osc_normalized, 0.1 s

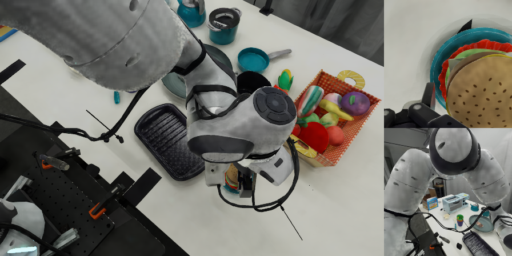R 464 -327 35, -1 -1 -100, 77 64 -1, 88. Camera 233 -360 691, 35 30 -89, 64 -77 -1

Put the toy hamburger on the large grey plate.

[0.000, 0.000, 0.000, 0.003, 0.004, 0.000, -0.09]
